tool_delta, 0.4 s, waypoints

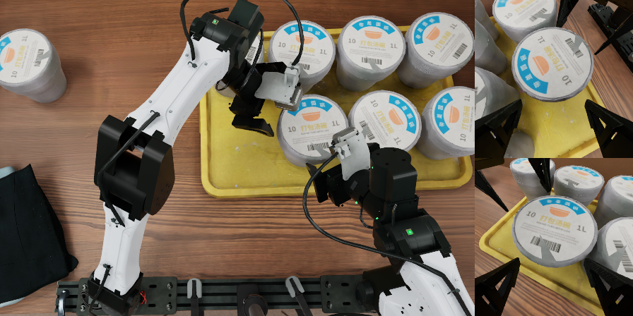R 176 754 238, -35 62 70, 89 -1 46, 93. L 71 744 332, 59 78 -23, -37 1 -93, 94. Camera 897, -1 95 30, 100 1 0

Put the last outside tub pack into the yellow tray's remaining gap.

R531503465498514502501 L495501418521499482499
